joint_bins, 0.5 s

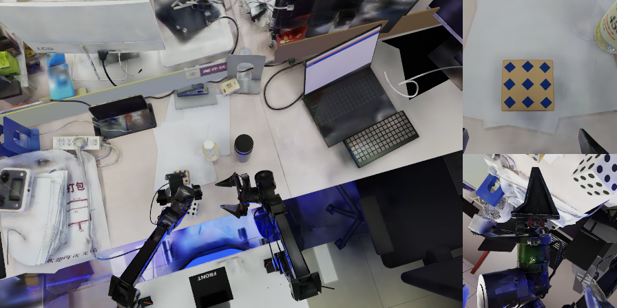R joints 3 75 55 -27 -61 98, 307 -144 217, 30 89 -35, -82 5 -57, 87. L joints -46 113 94 -40 -21 -30, 390 -4 107, 55 -7 -83, -16 -99 -2, 87. Camera 206 -150 1444, 19 -6 -98, -29 -96 0

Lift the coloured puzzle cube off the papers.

128 128 128 128 128 128 255 135 151 131 150 132 134 255
